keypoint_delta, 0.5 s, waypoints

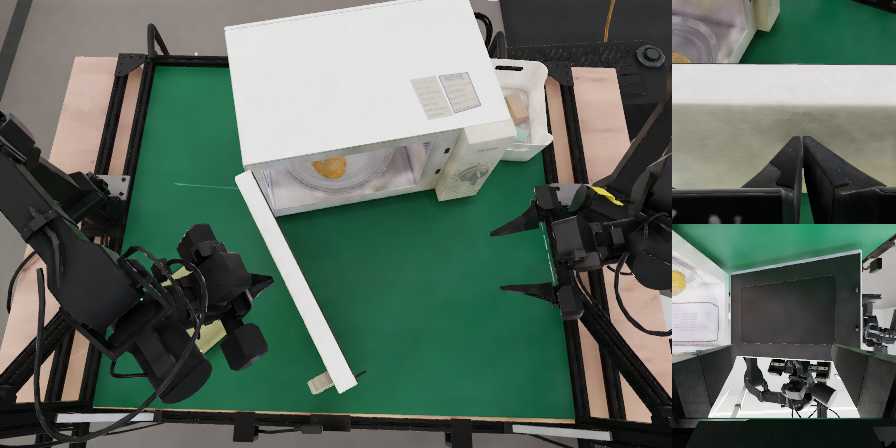R 243 679 181, -91 41 -6, 6 0 -100, 79. L -102 645 140, 69 63 37, 48 -1 -88, 1. Camera 886, -1 94 33, 100 1 0

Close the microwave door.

R500500500499500504500500496 L552490534483524477491523471
